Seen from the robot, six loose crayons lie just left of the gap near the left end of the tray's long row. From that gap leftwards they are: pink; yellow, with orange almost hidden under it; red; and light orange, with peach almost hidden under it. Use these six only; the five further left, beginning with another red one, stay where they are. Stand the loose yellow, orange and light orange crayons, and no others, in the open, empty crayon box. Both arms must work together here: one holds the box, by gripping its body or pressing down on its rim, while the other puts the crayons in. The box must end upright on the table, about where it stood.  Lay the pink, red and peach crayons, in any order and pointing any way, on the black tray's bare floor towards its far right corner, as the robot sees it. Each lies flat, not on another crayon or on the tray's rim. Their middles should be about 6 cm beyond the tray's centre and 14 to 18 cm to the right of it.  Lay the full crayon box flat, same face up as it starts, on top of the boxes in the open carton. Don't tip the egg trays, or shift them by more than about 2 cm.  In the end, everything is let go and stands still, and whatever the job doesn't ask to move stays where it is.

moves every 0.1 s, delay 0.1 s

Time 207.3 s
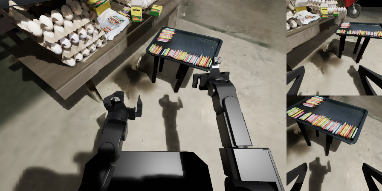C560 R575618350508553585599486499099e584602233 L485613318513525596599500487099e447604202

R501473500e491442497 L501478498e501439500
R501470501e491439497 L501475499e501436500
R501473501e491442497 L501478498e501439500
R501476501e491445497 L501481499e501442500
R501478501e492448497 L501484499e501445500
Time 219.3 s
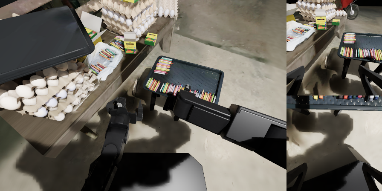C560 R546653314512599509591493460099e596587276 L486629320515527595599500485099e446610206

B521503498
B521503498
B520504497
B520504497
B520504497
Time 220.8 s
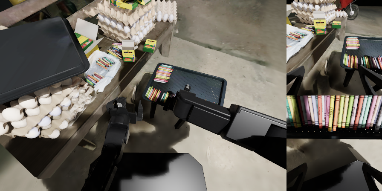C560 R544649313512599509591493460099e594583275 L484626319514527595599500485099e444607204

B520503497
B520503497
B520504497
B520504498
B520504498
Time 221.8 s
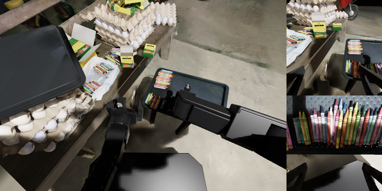C559 R549648314512599509592493460099e598582276 L488624320514527595599500486099e448605205

B520504497
B521504497
B521504497
B521503498
B520503498
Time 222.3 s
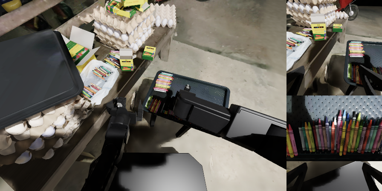C560 R545650311512599509591493459099e594584272 L485626318515527595599500484099e444607203

B520503498
B520503497
B520503497
B520504497
B520504497
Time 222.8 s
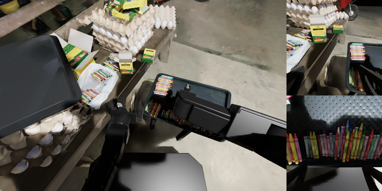C560 R546649313512599509591493460099e595583275 L485625319514527595599500485099e445606204

B520504498
B520504498
B520503498
B520503497
B520503497
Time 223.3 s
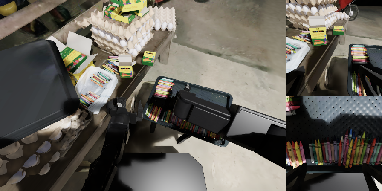C559 R550648313512599509591493459099e599582275 L489624320515527595599500484099e448605205

B520503497
B521503498
B521504498
B521504497
B520504497
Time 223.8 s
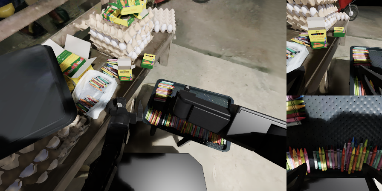C560 R545650313512599509591493460099e595584275 L485626319514527595599500485099e445607204

B520503497
B520503498
B520503498
B520503498
B515503498
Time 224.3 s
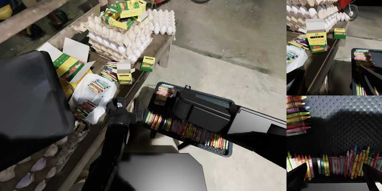C560 R547649314512599509591493459099e596583275 L486625320515527595599500485099e445606205

B510502499
B506501499
hold
hold
hold
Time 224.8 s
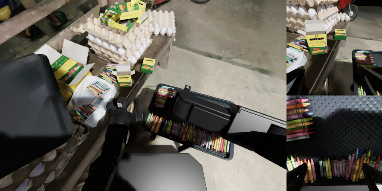C559 R545648313512599509591493460099e593582276 L485624320515527595599500485099e445605206

hold
R487505499494500502460 L496503513500498500500
R474511498488501505460 L491507526501495500500
R467514502486501505460 L488510537501493499500
R461515500485501506460 L491512538500493499500
R470514500487501504468 L493514532499495499500e503503533
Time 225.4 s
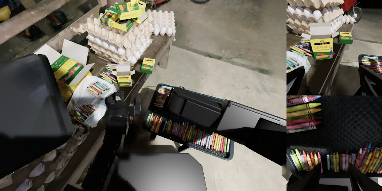C559 R534652312502599490592494461033e587582279 L480625331507524597600500492099e446607213

R480514500490502502484 L494514526499496499500e500502529
R485512499492502501500 L495511521500497501500
R489507499495501501500 L497510512
R492505500 L498509510498499501500
R494505499 L498507511499498500500
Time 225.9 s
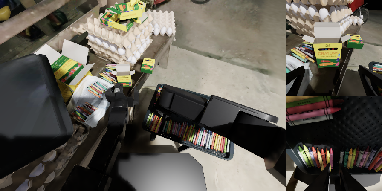C559 R528656312499598480592492461016e579583283 L478629339503524597600500497099e447608223

R492505498 L498505513
R491505497 L499505511e496499516
R492505496e491507495 L500505509499498499500e495499514
R493505496e492507494 L502504509
R492507494 L499505509500500501500
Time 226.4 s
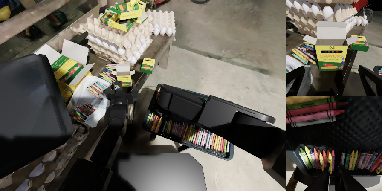C559 R527657312500598480592492461016e578583283 L476629344499523597600498502099e447608227

R492506495 L497506508
R494504497 L497506505
R495503498 L498504503
R496503498 L498503502
R496503498 L498503502
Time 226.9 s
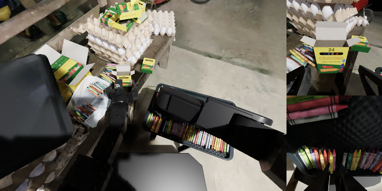C559 R526658311499598479592492461016e577584282 L476631346499523597600498502099e447608230

R497502498 L498502502
R498501499 L498501501
hold
hold
hold
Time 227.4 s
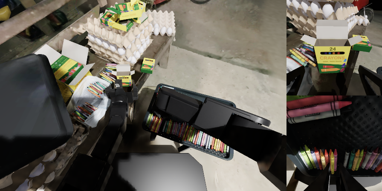C559 R525659311499598479592492461016e576585281 L476631346498523597600499502099e447607231

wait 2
R498500501 L500501509500499500500
R496501501 L500503518
R496501501 L502502516
R498504500 L504502513
R501508500 L503506510
R502509498 L503505512e500497517
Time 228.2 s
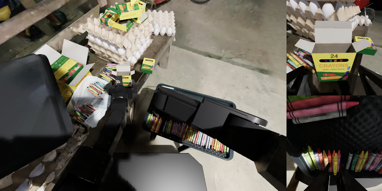C559 R524661311499598479592493461016e574586281 L475633353498523597600500502099e447607237

R501506498 L503500510500499500500e499497514
R501504499 L505499507
R500503500 L504503505
R501504499 L502503506
R501504499 L503502508
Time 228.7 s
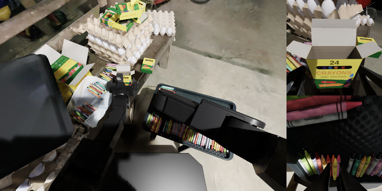C559 R524663311499598479592493461016e573587280 L475634357496523597600500504099e446606242

R501502500 L503500505
R500503500 L503500501
R500504500 L503500499e496498503
R500503498 L503500499e495498503
R500501498 L504498500
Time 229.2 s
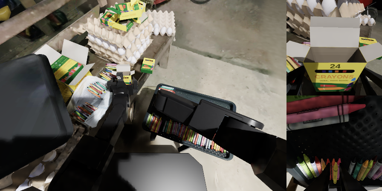C559 R524665311499598479592492461016e573587280 L475635358497524597600500503099e446606244

R500500499499500500495 L502497501500500500495
R500499500499500500495 L502498500500500500495
R500499501499500500492 L503498500500500499490
R501499501500500500494e499501498 L502498500500500499490
R501500500500500500495e500502497 L502498500500500500490
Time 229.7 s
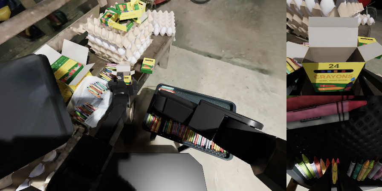C559 R525665312500598479592492461007e572587280 L475635358497524597600500504084e445605244

R499500498499501501495 L502498500500500500490
R499500498499500501495 L503498500500501499490
R499499499499500500495 L501498500500500499490
R500499499500500500505 L500499500500500500490
L501499500500500500490
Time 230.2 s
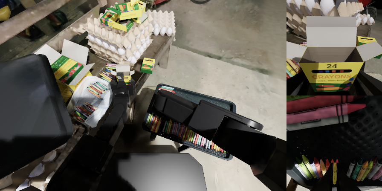C559 R525665311499598478592492461006e572588279 L475635358497524597600500503070e445605244

L500499500500500500490
L501499500500500500495
L500498500500500500495
L500499500500500500495
L500499500501500500505
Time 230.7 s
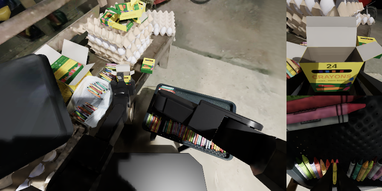C559 R525665311499598478592492461006e572588279 L475635358497524597600500503070e445605244

hold
hold
R502498501
R503496503
R504493507501501500500
R504489512503501500500
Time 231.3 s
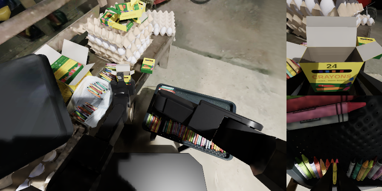C559 R524665311499597478591492460006e574587280 L475634358497523597600500503070e445605244

R505482518504501500500
R509477522505501500500
R516468528510491504500
R519463527513481509500
R511459529515479510500
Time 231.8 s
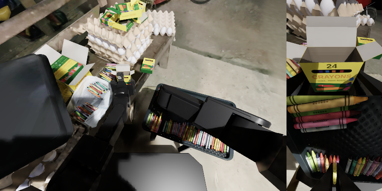C559 R529654319492599489596504474006e580583281 L475634358497523597600500503070e445605244

R497458531516479510500
R482454534517479511500
R478453534518479511500
R483455535518480510500
R489457536517481509500
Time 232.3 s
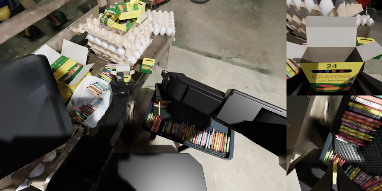C559 R519638331475596508596524512006e590576284 L475634358497523597600500503070e445605244

R488456536517482510500
R486455537517482511500
R486455535516482510500
R488457536515483510500
R490459538515484510500
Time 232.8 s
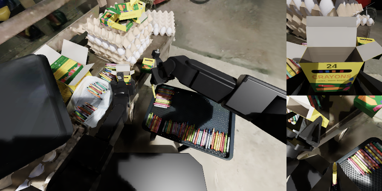C559 R506616346447582521574532560007e594567290 L475634358497523597600500503070e445605244

R494461540515485509500
R491464536515485509500
R486464533515485510500
R480470524515484510500
R471472517515483510500
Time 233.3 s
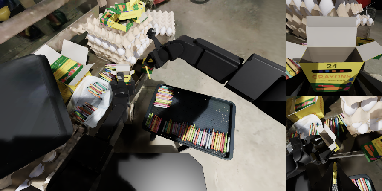C559 R499601356428565521547524585006e592560296 L475634358497523597600500503070e445605244

R465476508514483509500
R465480505515483508500
R464487500513484507500
R465493500511487506500
R467501499508490505500
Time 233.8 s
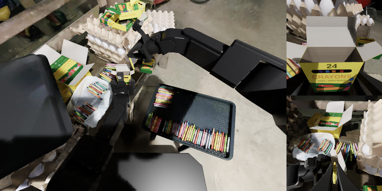C559 R480593355412547510515505599006e580556302 L475634358497523597600500503070e445605244

R470506500506493503500
R480511503504496501500
R489512506
R497514509
R498514509
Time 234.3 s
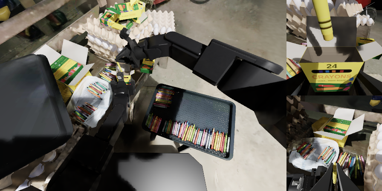C559 R470600354410542506507500600006e570557305 L475634358497523597600500503070e445605244

R498508506
R499502504
R500497504
R501497504
R501497504
R500497504
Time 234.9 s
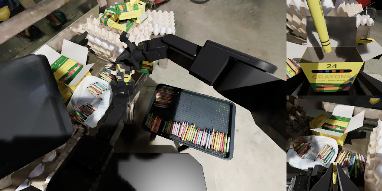C559 R470602355410543506508501600006e567557306 L475634358497523597600500503070e445605244

R500496504
R499496502
R499497500
hold
R499498499
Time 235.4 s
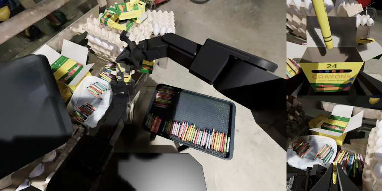C559 R470601355410543507508500600006e567556306 L475634358497523597600500503070e445605244

hold
R499498499
hold
R499502499
R499505498
R499507498
R500509498
R501511500
R502512500
R502513500
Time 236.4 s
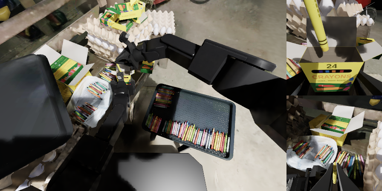C559 R469603356410542507507499600006e566556306 L475634358497523597600500503070e445605244

R502513499
R503515499
R502515498
R503515498
R502514498
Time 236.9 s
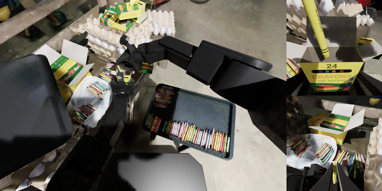C559 R469606356410542507507499600006e564556306 L475634358497523597600500503070e445605244

R502518499
R502523499
R502526499
R504527499
R504524499
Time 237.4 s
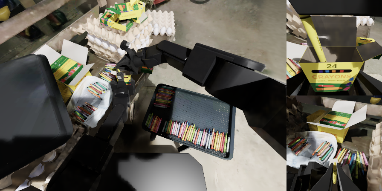C559 R469612356409542507507499600006e560557306 L475634358497523597600500503070e445605244

R504521499
R504515499
R504511499
R503508498
R503507498
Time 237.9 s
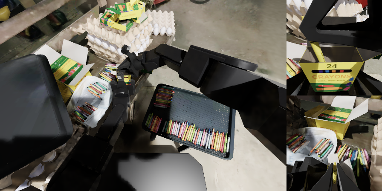C559 R469616356410542507507499600006e557557306 L475634358497523597600500503070e445605244

R502506497
R502506497
R502505498
R502502500
R502501501
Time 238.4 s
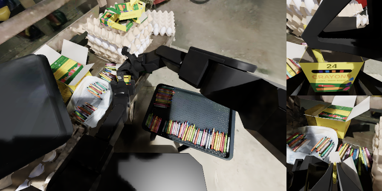C559 R470618356410543507508500600006e557558306 L475634358497523597600500503070e445605244

hold
R500500500500500500514
R500500500500500500511
R500500500500500500507
R500499500
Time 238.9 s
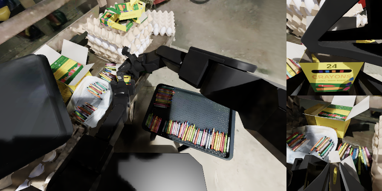C559 R470618356410543507508500600017e557558306 L475634358497523597600500503070e445605244

hold
hold
R510493500499501499500
R521487500
R531478497494508499500
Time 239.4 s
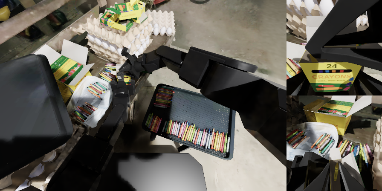C559 R474618355413548508510503599017e565560303 L475634358497523597600500504070e445605244

R541479498489516494500
R538480487488516495500
R530480482488516496500
R524482481488516496500
R523488481488516495500
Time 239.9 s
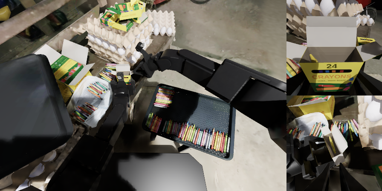C559 R492616353427565521543520588017e584567295 L475634358497523597600500503070e445605244

R522499480487516494500
R520505479487516493500
R519508479487517493500
R519508480486518493500
R519510480486517493500
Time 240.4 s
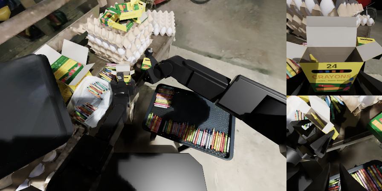C559 R505625343451584523577529557017e591573286 L475634358497523597600500503070e445605244

R520510482487517493500
R520512482486518493500
R520512482486518492500
R518512483486518492500
R518513484487518492500
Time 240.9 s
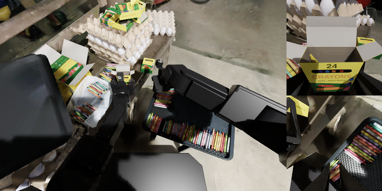C559 R518634336472595513595525521017e590577283 L475634358497523597600500503070e445605244

R513514483487517492500
R514517482486517492500
R517519483485518491500
R522522483485519489500
R520522483486518489500e490496509
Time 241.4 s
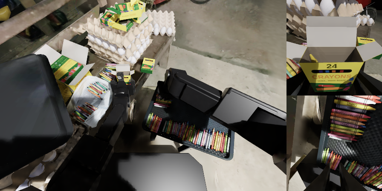C559 R529644325491599491597507479017e585579284 L475634358497523597600500503070e445605244

R517521483486517490500e489495510
R505518486489513492500
R491515488493510495500
R472517482495504499500
R464520478497501501500
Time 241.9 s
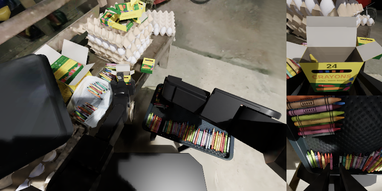C559 R528652319499598480592493462017e578581285 L475634358497523597600500503070e445605244

R471520479
R481517485
R495508497
hold
R500498502
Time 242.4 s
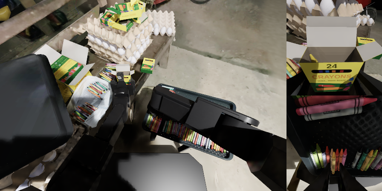C559 R520660312499597477592492463017e570586282 L475634358497523597600500503070e445605244

R499497502
R499498502
R499498502
R499498501
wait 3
R499503500
R499507500
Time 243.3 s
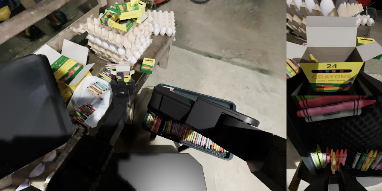C559 R520660313498598478592493462017e570586282 L475634358497523597600500503070e445605244

R499509499
R500508496
R501508495
R501508497
R501507496
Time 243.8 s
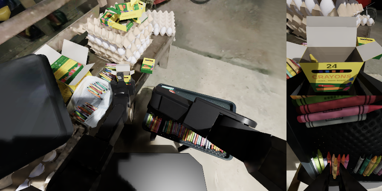C559 R520663314498598479592494462017e568587281 L475634358497523597600500503070e445605244

R500507496
R500507496
R500505496
R499503495
R499502496499500500495
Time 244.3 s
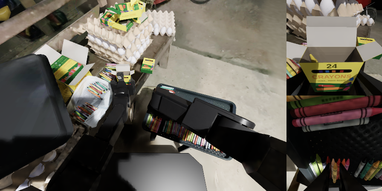C559 R520665314498598479592493462017e568588281 L475634358497523597600500503070e445605244

R499502496499500500495
R499502496499500500492
R499502496499500500494
R499501496499500500495
R499501497499500500495
